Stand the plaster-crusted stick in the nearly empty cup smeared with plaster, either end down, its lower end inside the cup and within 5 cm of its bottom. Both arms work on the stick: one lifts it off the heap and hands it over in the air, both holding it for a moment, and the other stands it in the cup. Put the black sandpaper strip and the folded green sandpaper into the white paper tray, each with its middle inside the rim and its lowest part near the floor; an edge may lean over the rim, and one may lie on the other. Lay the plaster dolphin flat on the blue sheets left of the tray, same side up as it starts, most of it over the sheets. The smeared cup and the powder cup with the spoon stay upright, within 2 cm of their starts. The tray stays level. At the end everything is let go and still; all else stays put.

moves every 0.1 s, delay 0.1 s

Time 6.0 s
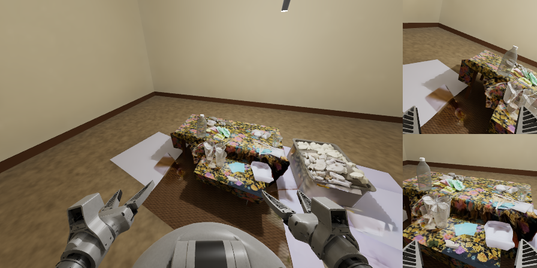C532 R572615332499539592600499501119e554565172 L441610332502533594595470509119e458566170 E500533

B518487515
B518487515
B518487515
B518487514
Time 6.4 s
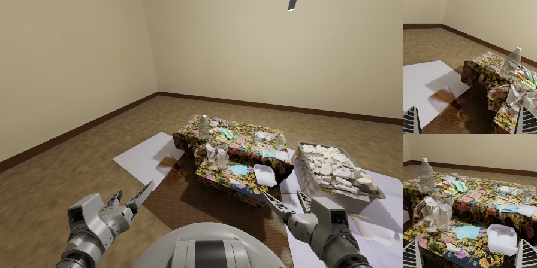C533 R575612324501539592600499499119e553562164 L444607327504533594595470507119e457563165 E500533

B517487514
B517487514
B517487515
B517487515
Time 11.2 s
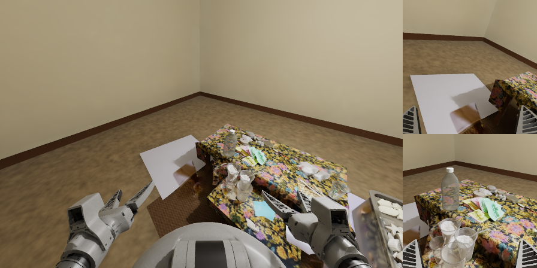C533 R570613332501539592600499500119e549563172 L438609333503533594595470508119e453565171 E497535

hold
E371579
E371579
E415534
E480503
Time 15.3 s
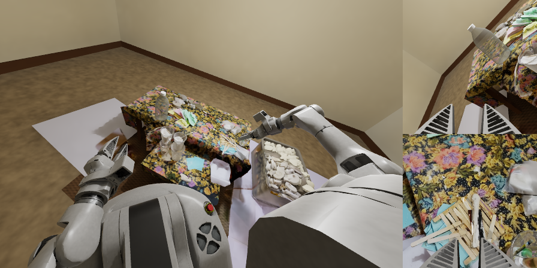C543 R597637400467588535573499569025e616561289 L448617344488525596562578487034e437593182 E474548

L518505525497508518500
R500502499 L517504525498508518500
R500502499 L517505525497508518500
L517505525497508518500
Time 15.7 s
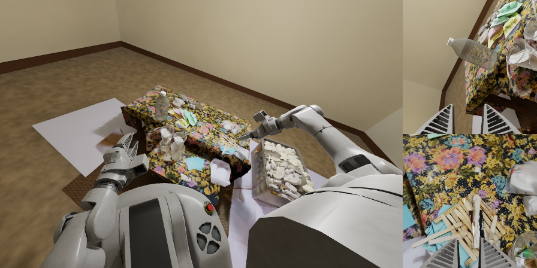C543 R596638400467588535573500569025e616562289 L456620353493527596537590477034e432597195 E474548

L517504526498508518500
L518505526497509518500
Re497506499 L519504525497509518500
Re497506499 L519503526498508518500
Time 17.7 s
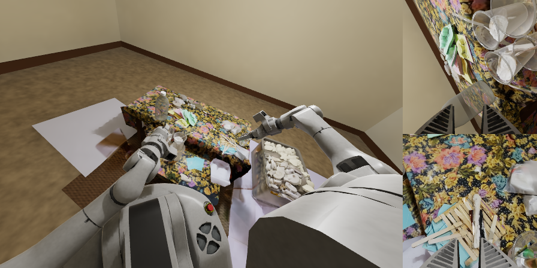C543 R596638400467588535573500569025e615564289 L482629385503541591449579466034e427597242 E474548

L504501504500501503500
L502501502
hold
hold
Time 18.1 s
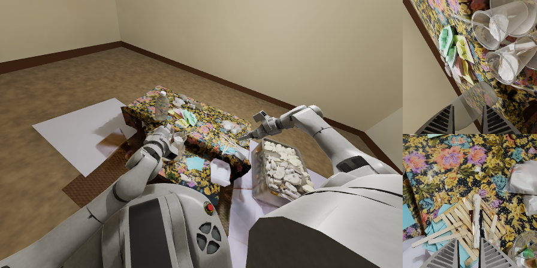C543 R596638400467588535573500569025e615564290 L483629387503541591446577467034e427596244 E474548

hold
R496504505
R493508511500501500500
R488511520
R484513527501502500500
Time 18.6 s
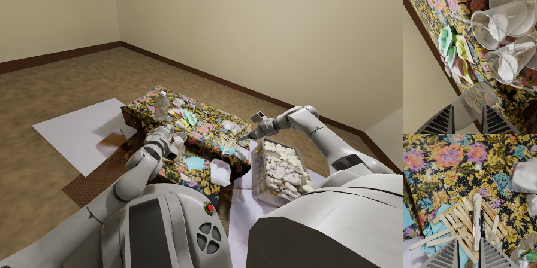C543 R595642402468588534573500569025e613565292 L483629387502541591446577467034e427596244 E474548

R484509530502502501500
R483508531503502501500
R484511530502502501500
R484511526
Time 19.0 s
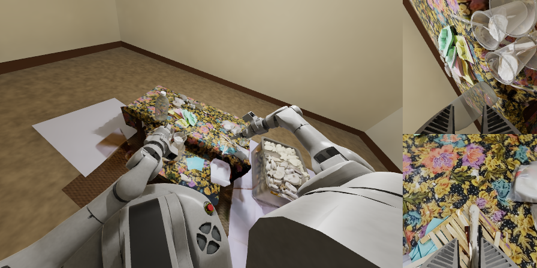C543 R589650411469589535574500567025e607568300 L483629387502541591446577467034e427596244 E474548

R488504522
R490505516
R493509512
R493509509
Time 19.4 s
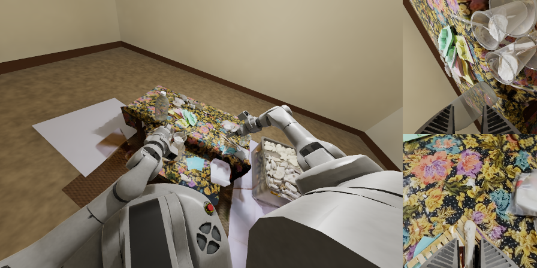C543 R585654418469588536575500566025e600571306 L483629387502541591446577467034e427596244 E474548

R494507507501501500500
R496506506
R498505503
R499504503
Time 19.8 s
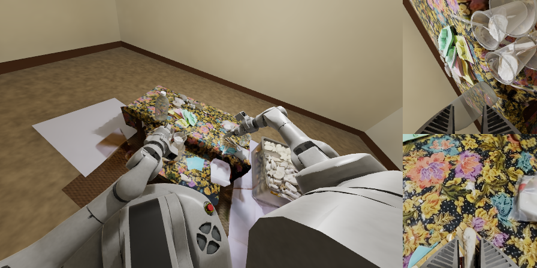C543 R583657420469588537576499565025e597572308 L483629387502541591446577467034e427596244 E474548

R499506503
R499507503
R500505502
R500503502
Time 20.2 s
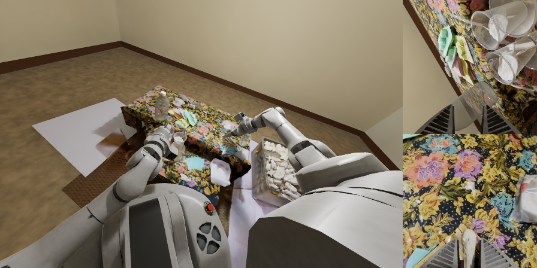C543 R582659421469588536576499565025e595573309 L483629387502541591446577467034e427596244 E474548

R500503502
R500502501
hold
hold
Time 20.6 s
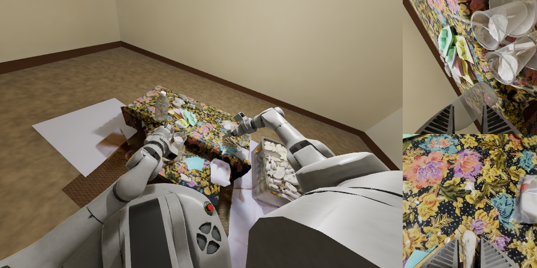C543 R582659421469588537576499565025e594573310 L483629387502541591446577467034e427596244 E474548

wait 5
R500501500500500500483
R500501500500500500483
R500500500500500500494
hold
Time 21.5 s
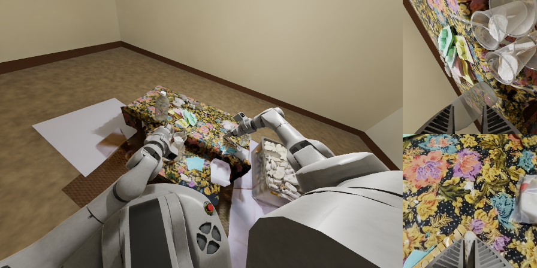C543 R582660421469588537576499565011e594573310 L483629387502541591446577467034e427596244 E474548

hold
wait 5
R500496500
R500492499
R496481495501505501500
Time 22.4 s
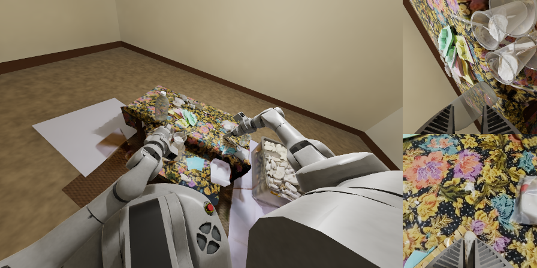C543 R582659421470588537575499566011e595573309 L483629387502541591446577467034e427596244 E474548

R492472493502509502500
R487478484501510502500
R482480481500512503500
R484490482499508502500
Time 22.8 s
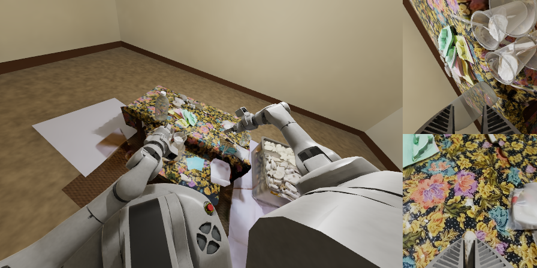C543 R578647420472585544584498555010e599574303 L483629387502541591446577467034e427596244 E474548

R476496487498503504500
R468492493498502506500
R467488497498502506500
R466488500498501506500
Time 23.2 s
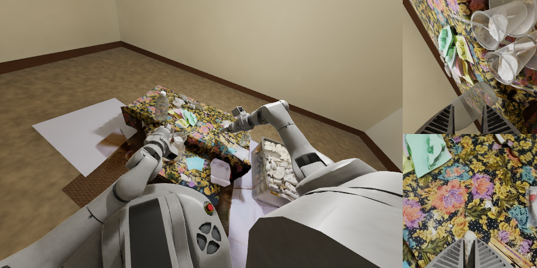C543 R568645415471585543586504550010e597578301 L483629387502541591446577467034e427596244 E474548

R464490501498499507500
R461492500497498507500e492496512
R473494500498499505500e497495510
R478492503498499504500
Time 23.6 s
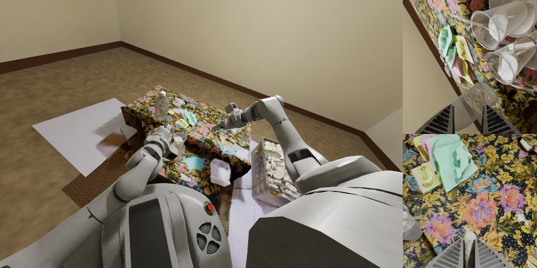C543 R554642415463584540585514551010e593578305 L483629386502541591446577467034e427596244 E474548

R469494501497498505500
R462491501497498507500
R472492500498499506500
R473493500498499505500
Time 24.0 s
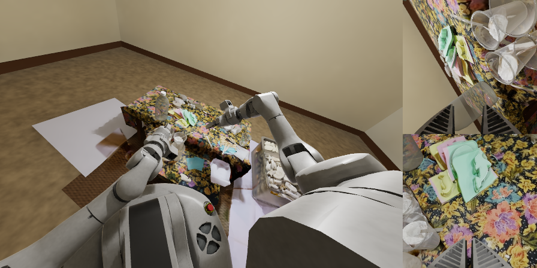C543 R543640415457583536583520552006e589578309 L483629387502541591446577467034e427596244 E474548

R500500500500500500500
R500500500500500500500
hold
R498498501
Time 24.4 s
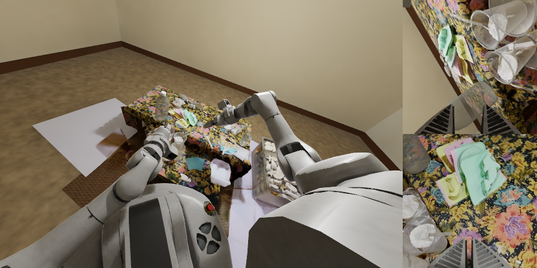C543 R539640415455582535582522552006e587578310 L483629387502541591446577467034e427596244 E474548

hold
hold
R504501495499502498522
R508501491498503496522
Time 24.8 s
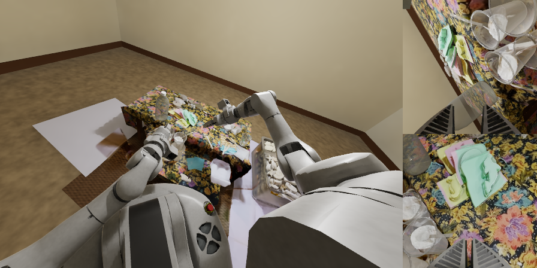C543 R540640415456583535583522552011e588578310 L483629387502541591446577467034e427596244 E474548

R515501482496505493511
R522503475494508491500
R525503480495507490500e530475499
R528503478494507489500e526476499
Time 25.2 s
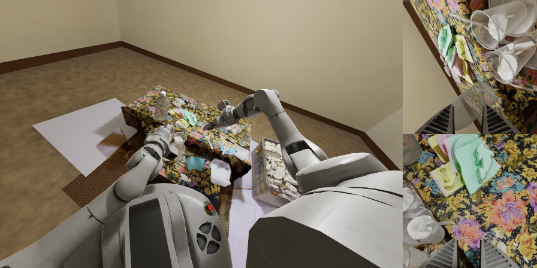C543 R542641409464587533587519546026e592575310 L483629387502541591446577467034e427596244 E474548

R528501482495507490500e519481499
R525498488497506491500
R517499491498504494500
R508500492499502497500
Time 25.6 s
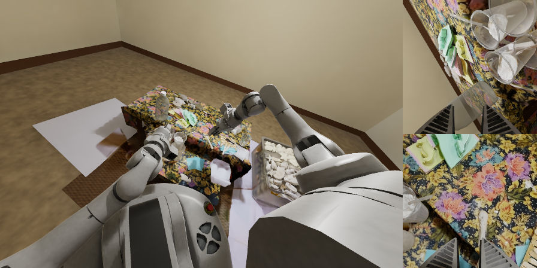C543 R551642402478593530592510537026e598569310 L483629387502541591446577467034e427596244 E474548

R507500493499502497500e511488498
R506500494498502497500e513484500
R510496499499503497500
R507494501500502498500
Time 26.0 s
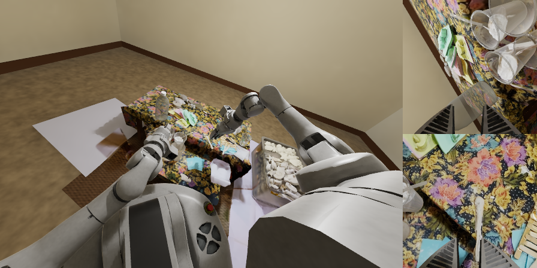C543 R554644397483595527594507534026e601566309 L483629387502541591446577467034e427596244 E474548

R505498498500502498500
R503499496e510487499
R503500495499501499500e511485499
R506497499500502498500
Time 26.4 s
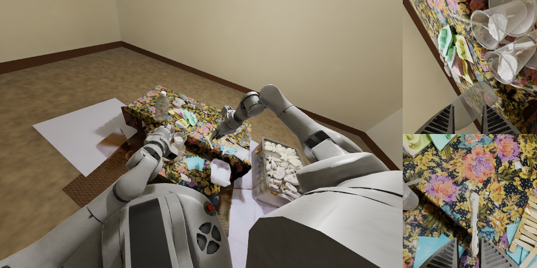C543 R556644396486595527595504532026e603563309 L483629387502541591446577467034e427596244 E474548

R502495503
R499498501
hold
hold
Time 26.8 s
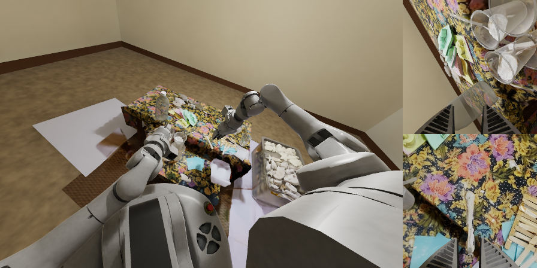C543 R557643396488596527595503531026e605561309 L483629387502541591446577467034e427596244 E474548

hold
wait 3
R498505506
R497509512499500500500
R493515519498500501500
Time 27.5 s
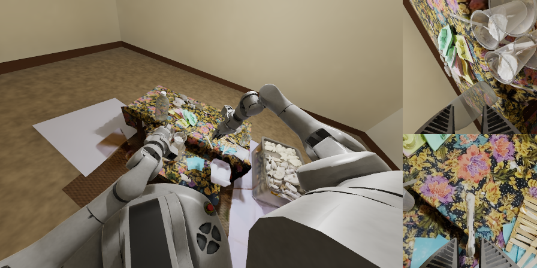C543 R557645397488596527595503531026e603562310 L483629387502541591446577467034e427596244 E474548

R490518526e474504523
R488517525499500501500e477499522
R491509526
R492507522501500501500
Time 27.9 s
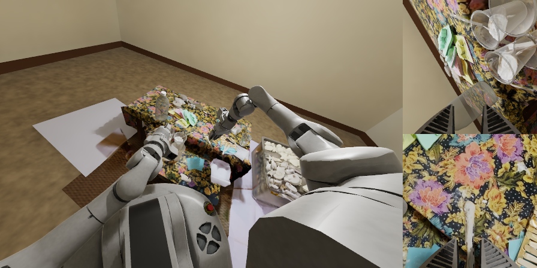C543 R554653405488596524595504531026e594564317 L483629386502541591446577467034e427596244 E474548

R494510514
R495508511499500501500e492494510
R497506508e496492508
R499498513
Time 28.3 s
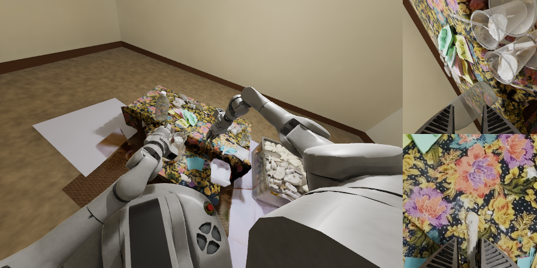C543 R552659409487597522595505531026e589564321 L483629387502541591446577467034e427596244 E474548

R500502508
R500506504
R500506504
R500503503e502495502
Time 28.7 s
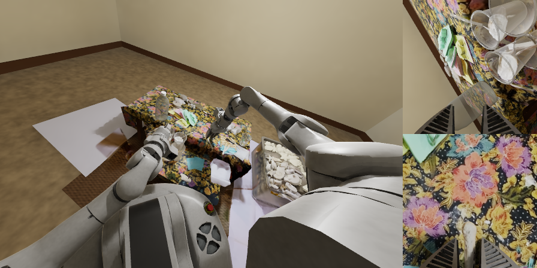C543 R552660411487596523595505531026e588563322 L483629387502541591446577467034e427596244 E474548

R500503502e504494501
R500500500500500500500 B500500500
R500500500
hold
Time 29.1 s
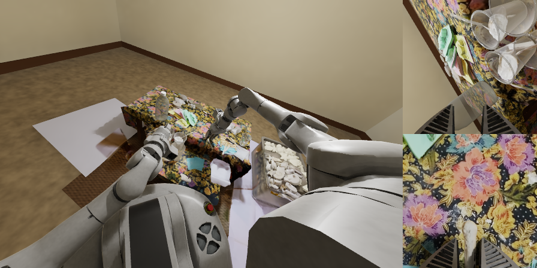C543 R551661411488597522595505531026e588562323 L483629387502541591446577467034e427596244 E474548

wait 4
R501501500
R502502501
R502502501500500500482
R502501500500500499482e503496500
R499501499500500500493e503496500
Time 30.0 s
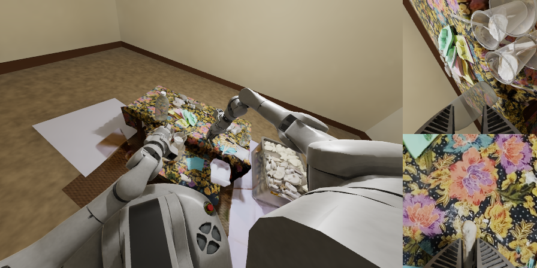C543 R552662411488597522595505531014e588562323 L483629387502541591446577467034e427596244 E474548

hold
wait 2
R499500499500500500505
hold
hold
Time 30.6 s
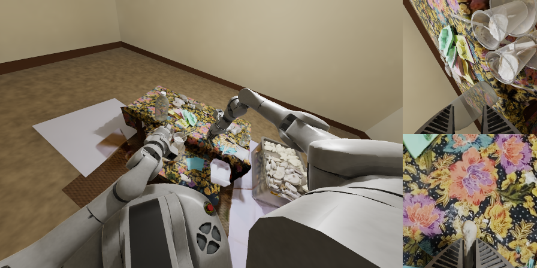C543 R552662411488597523595505531012e589561323 L483629387502541591445577467034e427596244 E474548

hold
hold
hold
R501496500
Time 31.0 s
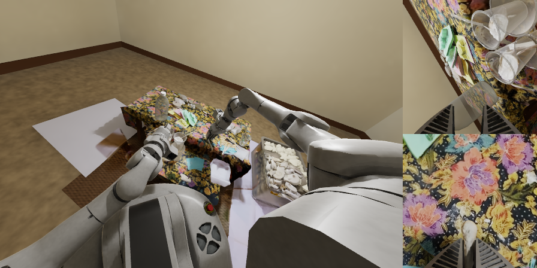C543 R552662411488597523595505531012e589561323 L483629387502541591445577467034e427596244 E474548

R500491500
R499478500
R498466502
R499475503
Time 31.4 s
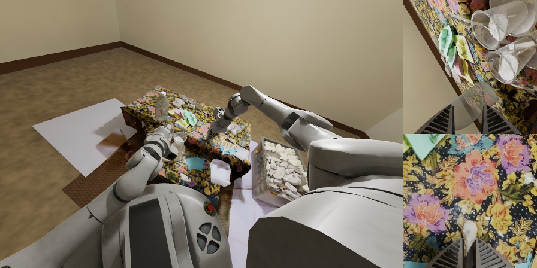C543 R551657410488597522595505531012e590559323 L483629387502541591445577467034e427596244 E474548

R490478503501499503500
R480474502500498506500e505486504
R482477503500498505500e504485504
R477481508502498506500
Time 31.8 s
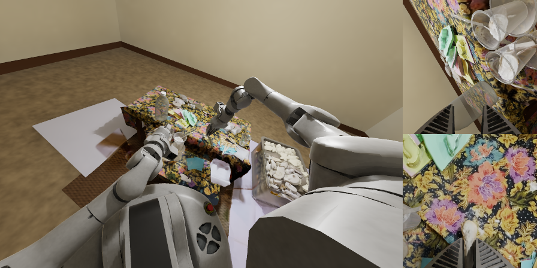C543 R547648410483596521594509533012e591556325 L483629387502541591445577467034e427596244 E474548

R467486506502497509500
R464490503501497509500
R478493504501498505500
R476493504501498506500
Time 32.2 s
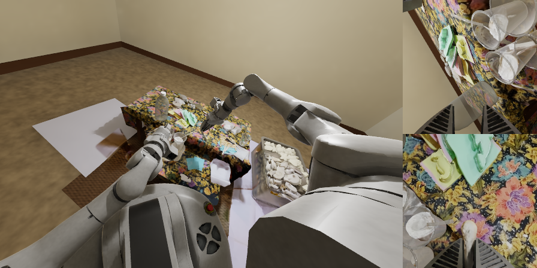C543 R535644411472594521591519536012e591554326 L483629387502541591445577467034e427596244 E474548

R469491505501497508500
R464490505501497509500
R475492505501498506500
R475492506501498506500 L499501500
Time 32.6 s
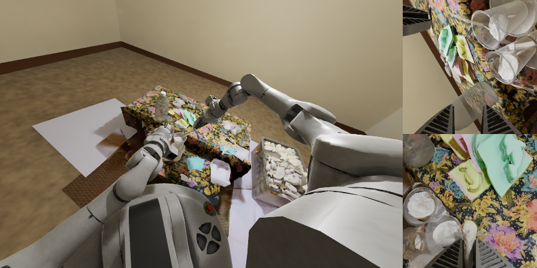C543 R523641411462590520587528539012e589555327 L483629387502541591445577467034e427596244 E474548

R468491506501498509500e494498504 L498501500501501501500
R463490505501497510500e494499504 L498502500502502501500
R475491505501498506500 L498503500
R475493504501498506500 L496505500501502502500
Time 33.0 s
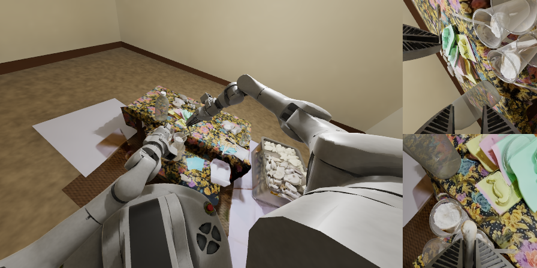C543 R511638412451585519582538542012e586555328 L483628387503539592444577469034e426596243 E474548

R469494503501497508500 L495506500502503503500
R465494503501497508500 L493507500503504504500
R476497502501498505500 L495505500502503503500
R475496501501497506500 L495505500502503503500
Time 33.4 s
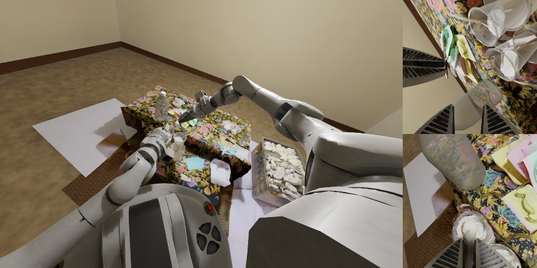C543 R499635413441579518576546546012e582557329 L481630387506536593440576474034e423595242 E474548

R470495502500497508500 L495505501503504503500
R465494502500497509500 L492507500504504504500
R475495503501498506500 L494506500502503503500
R478496502501498504500 L494505500502502503500
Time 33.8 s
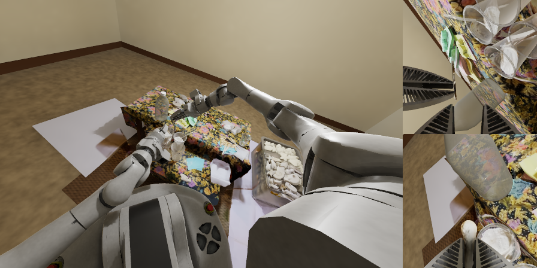C543 R487633413432572515569554548012e578558331 L479631388509532594436574481034e420594241 E474548

R478496502500498505500 L496503501502503502500
R478496501500498505500 L495504500502502502500
R483497502501498504500 L496503500502502502500
R486498501501498503500 L496503500
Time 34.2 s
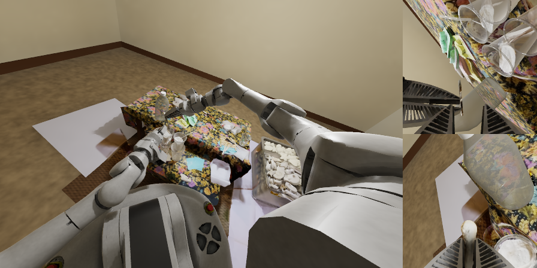C543 R479631413427567514563559550012e573560332 L478633388512530595433573485034e418594240 E474548

R489498502501499502500 L496502500
R491498501501499502500 L498501500
R493499501
R495501501500499501500
